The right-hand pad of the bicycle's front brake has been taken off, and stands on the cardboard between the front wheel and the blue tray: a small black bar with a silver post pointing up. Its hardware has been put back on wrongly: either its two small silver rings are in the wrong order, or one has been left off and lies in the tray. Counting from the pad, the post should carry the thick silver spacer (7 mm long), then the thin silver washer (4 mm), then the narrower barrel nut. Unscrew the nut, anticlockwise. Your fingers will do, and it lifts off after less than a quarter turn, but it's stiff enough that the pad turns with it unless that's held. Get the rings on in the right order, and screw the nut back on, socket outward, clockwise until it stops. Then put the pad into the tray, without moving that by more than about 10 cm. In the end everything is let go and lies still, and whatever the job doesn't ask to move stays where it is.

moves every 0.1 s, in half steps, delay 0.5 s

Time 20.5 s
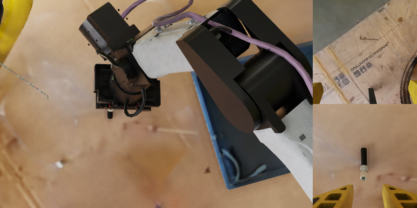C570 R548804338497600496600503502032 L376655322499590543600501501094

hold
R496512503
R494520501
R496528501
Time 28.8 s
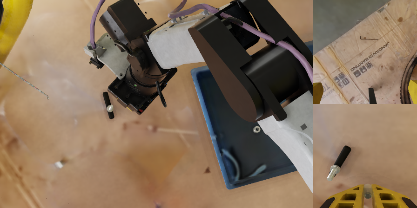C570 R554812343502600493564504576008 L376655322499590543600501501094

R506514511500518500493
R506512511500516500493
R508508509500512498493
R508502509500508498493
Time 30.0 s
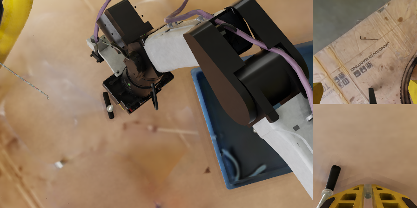C570 R553817345500600495577504564008 L376655322499590543600501501094

R501500496
hold
hold
R502500498500500500517
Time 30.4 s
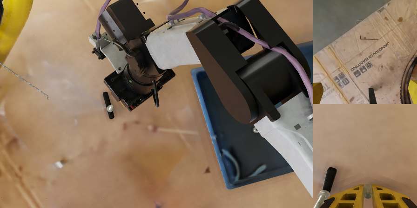C570 R554817346500600495577504563008 L376655322499590543600501501094

R502500498500500500517
R502500498500500500514
hold
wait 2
R489470518
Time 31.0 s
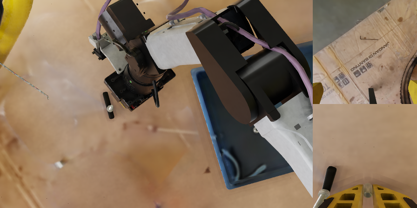C570 R554817345500600494577504563016 L376655322499590543600501501094

R481442532
R481426530
R477412534
R461416523507500505500
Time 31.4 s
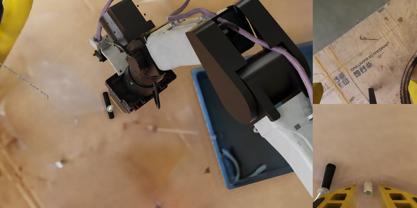C570 R554817345501600494577504563023 L376655322499590543600501501094

R452430504505500505500
R444454483503500504496
R440468469
R438474472
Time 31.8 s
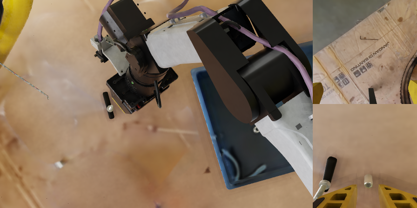C570 R555816344502600491577504563023 L376655322499590543600501501094

R451472486
R467480497
R480486503
R484492503
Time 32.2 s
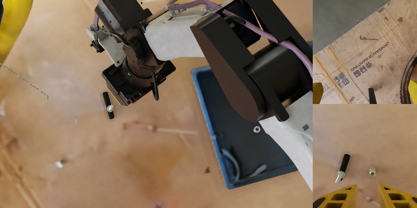C570 R551808344501600493578504562021 L376655322499590543600501501094

R484496503505500503500
R482498501505498503500
R484502499505498503500
R487508492
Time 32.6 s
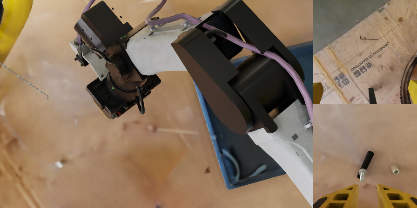C570 R546808339502600492577503563020 L376655322499590543600501501094

R488510492
R490508491
R491506493
R493506493
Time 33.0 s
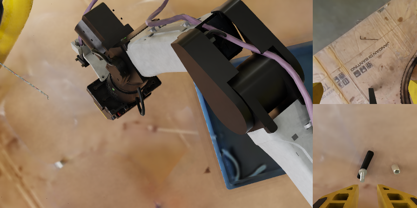C570 R546808339501600493578503562020 L376655322499590543600501501094

R494506491
R495506493
R495506493
R497504494
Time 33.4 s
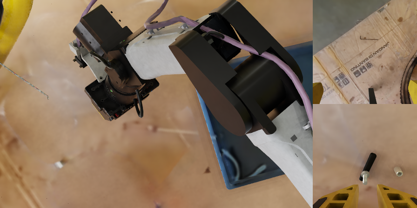C570 R545809339500600494578503562020 L376655322499590543600501501094

hold
hold
hold
hold
R500508502
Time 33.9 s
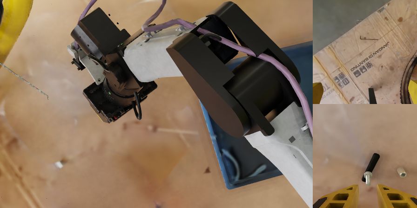C570 R545809338500600494578503563020 L376655322499590543600501501094

R500516502
R502522502
R501518504
R497514509
R494512511
R494510513
R496510511
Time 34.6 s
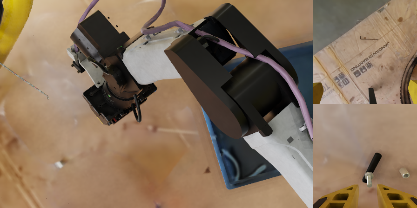C570 R545811337501600494577503563020 L376655322499590543600501501094

R497508509
R497504509
R497500509
R497500509
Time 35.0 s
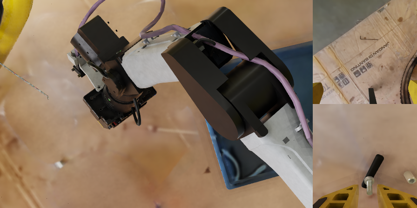C570 R545814336501600493577503563020 L376655322499590543600501501094

R497498509
R497498509
R497498509
R497498507
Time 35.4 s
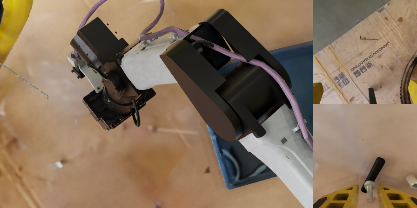C570 R545816337501600494577503563020 L376655322499590543600501501094

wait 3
R502502500500500500480
R502502500500500500480
R502502500500500500492
R500500498500500500492
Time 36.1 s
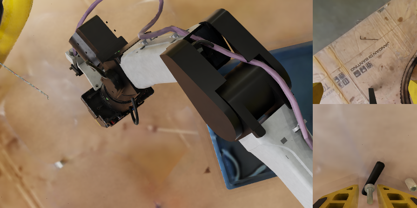C570 R545815338500600494577503563020 L376655322499590543600501501094

R500500498500500500492
R492474512
R482450523
R481438521
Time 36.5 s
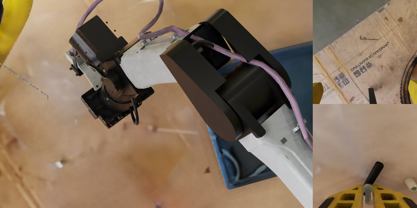C570 R545815337500600494577503563009 L376655322499590543600501501094

R479426522
R478418524
R479418522
R466432504
R455448485
R445468463
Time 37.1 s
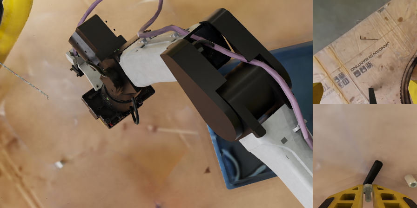C570 R545814337502600493578503563009 L376655322499590543600501501094

R438480445
R451480460
R474500478
R493516493502506502492
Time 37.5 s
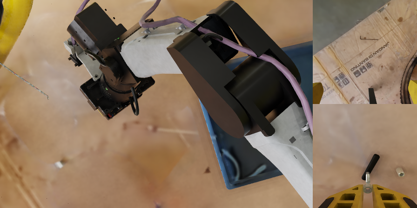C570 R543807339501600494578503563009 L376655322499590543600501501094

R500522500502506502492
R504532497
R502532500
R495526505
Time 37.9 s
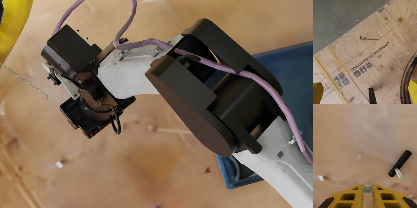C570 R535807330502600494576503565009 L376655322499590543600501501094

R491518508
R491512510
R493512507
R495514505
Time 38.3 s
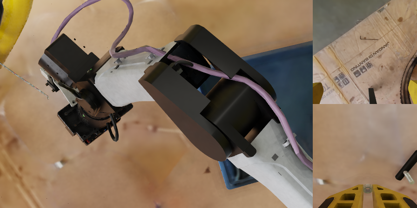C570 R536811329501600494576503564009 L376655322499590543600501501094

R497514505
R496512503
R497506505
R495500505
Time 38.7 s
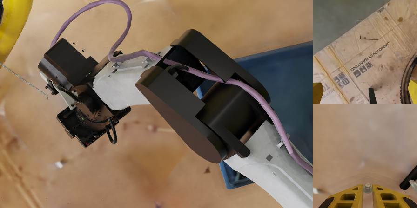C570 R535815329501600494576503564009 L376655322499590543600501501094

R495498505
R495498505
R495498505
R495498505
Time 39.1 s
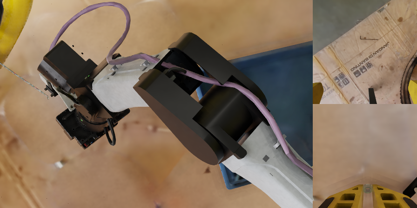C570 R535817329501600494576503564009 L376655322499590543600501501094

R497498505
hold
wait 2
R500500500500500500516
R500500500500500500516
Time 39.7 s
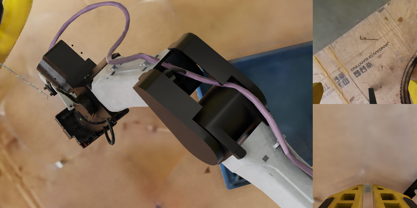C570 R535817329501600494577503564009 L376655322499590543600501501094

R502500500500500500513
hold
hold
hold
R491470510
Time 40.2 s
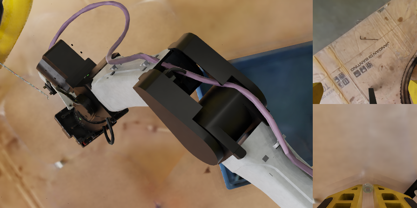C570 R535817330500600494577503564011 L376655322499590543600501501094

R481440519
R483420517
R479402522
R496402523503506504500
R516416524503510504500
R552444518503518504500
R568466519503524504500
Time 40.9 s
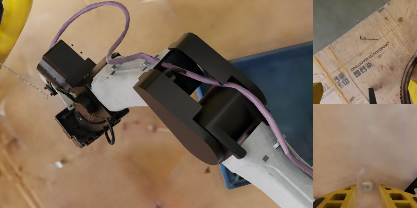C570 R535817329501600494577503563024 L376655322499590543600501501094

R569476523505526505500
R560476531507526507500
R553470536510526511500
R553468540512526510500
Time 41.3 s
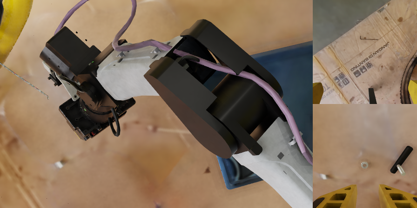C570 R537805330502600493579503562024 L376655322499590543600501501094

R527468538512518510500
R531472537512518510500
R538474534512520508500
R558474531509524507500
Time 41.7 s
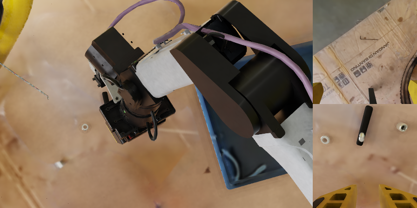C570 R554806328504599489587502550024 L376655322499590543600501501094

R540474532509520507500
R542476535509520507500
R544474535511520506500
R560474533511522506500
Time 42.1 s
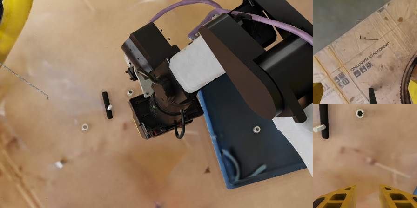C570 R564805329502600490592502540024 L376655322499590543600501501094

R544476531509516505500
R548478534509518505500
R551478536511518504500
R566478530509520505500
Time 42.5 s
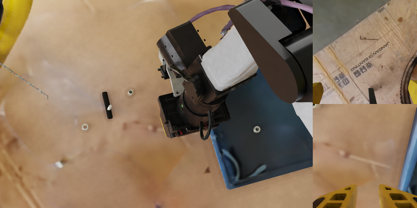C570 R575804329501600490596502528024 L376655322499590543600501501094

R549480528509514505500
R552480532509514505495
R554478534511514502495
R566478530509516503500
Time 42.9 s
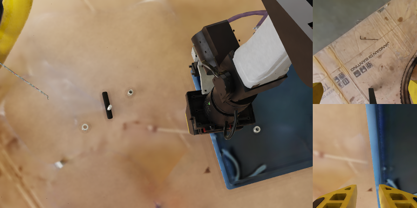C570 R586804330499600491599502516024 L376655322499590543600501501094

R550478530509512503500
R539494526509508503500
R528504522509502503500
R527512518506500501500
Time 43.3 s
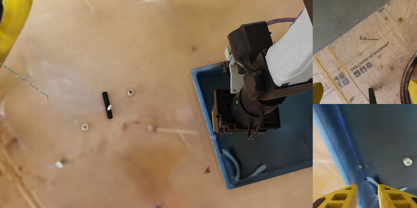C570 R597804330498600492600502504021 L376655322499590543600501501094

R528518510504502501500
R522524500
R512524496
R506522497
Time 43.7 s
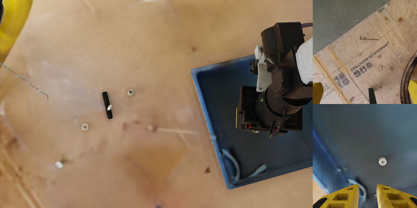C570 R606804331497600493600503494020 L376655322499590543600501501094

R504518501
R505518503
R504518501
R504516501
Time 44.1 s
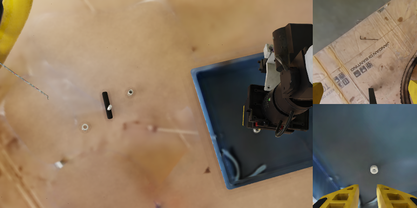C570 R610806332496600496600503492020 L376655322499590543600501501094

R504510499
R502504502
R503502504
hold
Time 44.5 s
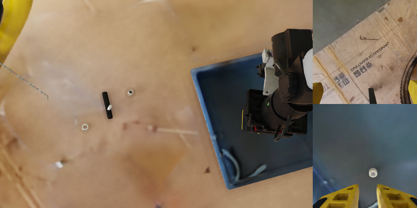C570 R610809331496600495600503493020 L376655322499590543600501501094

R504510501
R504516499
R506518497
R504518497
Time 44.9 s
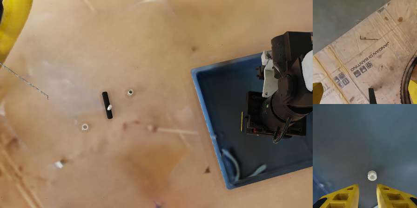C570 R611811331496600496600503493020 L376655322499590543600501501094

R504516499
R505516503
R504512501
R504510499
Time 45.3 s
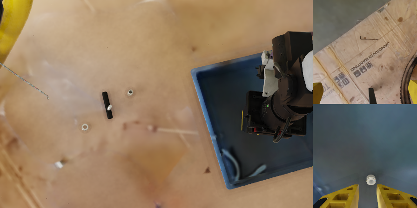C570 R611812332496600496600503493020 L376655322499590543600501501094

R502506498
hold
hold
hold
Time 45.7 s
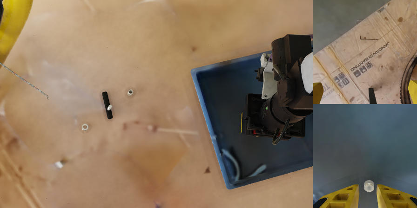C570 R612815332496600496600503493020 L376655322499590543600501501094

R500500500500500500481
R500500500500500500481
R500500500500500500491
R500500500500500500491
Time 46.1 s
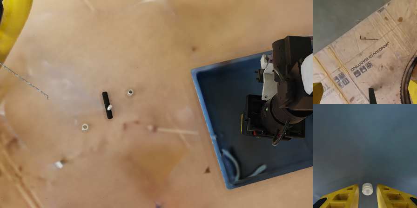C570 R612816331496600496600503493020 L376655322499590543600501501094

R500500500500500500491
R502468514
R503436528
R501416528
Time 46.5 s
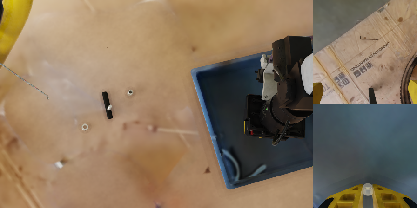C570 R612816331496600496600503494010 L376655322499590543600501501094

R498402535
R475420533504492501491
R452440516500484500491
R428464506498476500491
R407476503496470501491
R402480510498470500491
R404480522502472500491
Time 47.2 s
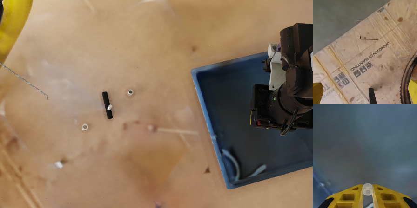C570 R613807334496600496600503493010 L376655322499590543600501501094

R407480524502474500491
R407482516500474500491
R436486507498484498491
R436488503498484498491
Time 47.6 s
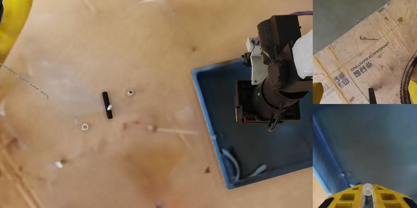C570 R604803334497600495600503504010 L376655322499590543600501501094

R433492499496482499491
R417494500496478499491
R434496495496482499491
R437500488495480497491
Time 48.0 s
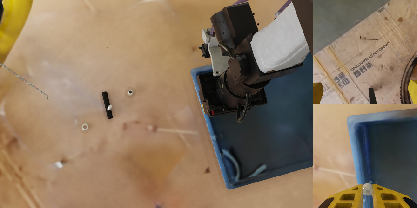C570 R587802339497600496597503524010 L376655322499590543600501501094

R439502484493480495491
R423502491493474495491
R438498492495480497491
R436496491495476497491
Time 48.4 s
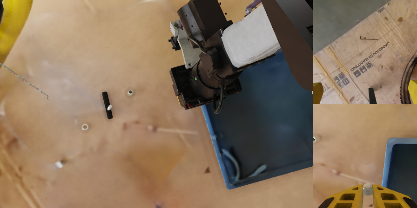C570 R575801342497600498594504534010 L376655322499590543600501501094

R437498488493476495491
R430502491493474495491
R447500489495480497491
R456506477493482495491
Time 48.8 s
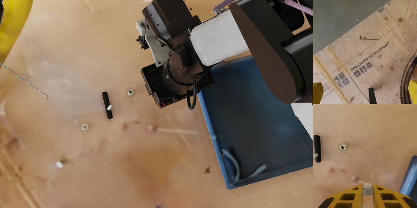C570 R566801343498600497591504542010 L376655322499590543600501501094

R469512473493484493491
R468518477493484495491
R470512479495486497491
R480512479495490497491
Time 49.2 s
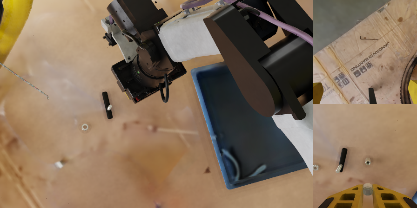C570 R552801345497600497584504554010 L376655322499590543600501501094

R489514482497494496491
R493516485
R495518485
R491516485
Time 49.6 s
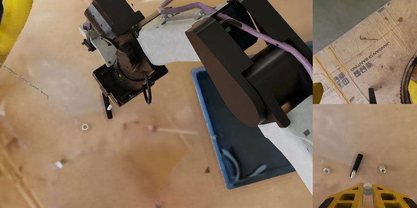C570 R547803343499600496580503560010 L376655322499590543600501501094

R488516488
R487510492
R485506496
R488500498
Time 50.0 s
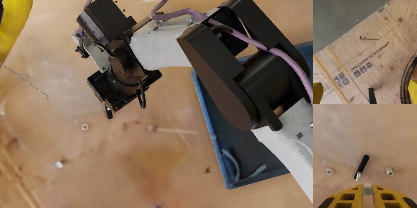C570 R546806341500600495578503562010 L376655322499590543600501501094

R486498498
R488498498
R488498498
R489498498
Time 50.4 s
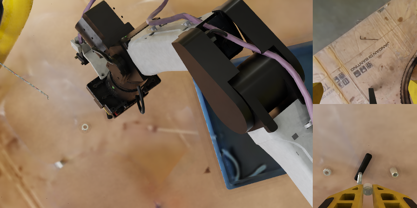C570 R546808340501600494578503563010 L376655322499590543600501501094

R492498499
hold
hold
hold
hold
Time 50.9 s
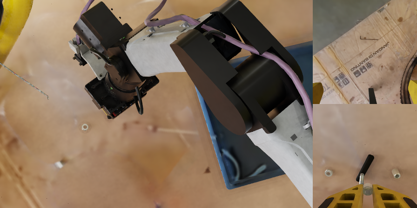C570 R545809340501600494577503563010 L376655322499590543600501501094

hold
R499504496
R499508492
R498510490
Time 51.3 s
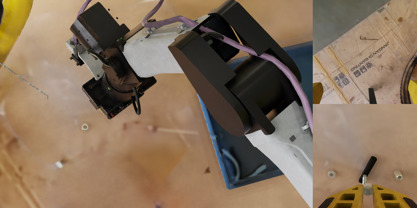C570 R544808340500600494577503563010 L376655322499590543600501501094

R499508492
R499506496
hold
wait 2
R501506496
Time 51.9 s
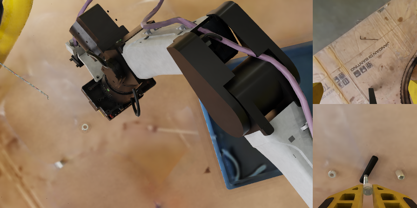C570 R544809339501600494577503563010 L376655322499590543600501501094

R505510491498500500491
R506512489
R506508489
R507506491
R507504493
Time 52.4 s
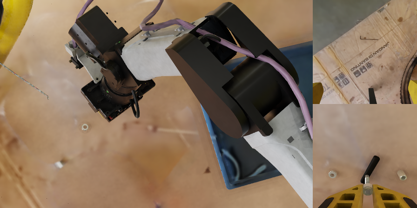C570 R544809339500600494577503563010 L376655322499590543600501501094

R507504493
R507504493
R507504493
R507504493
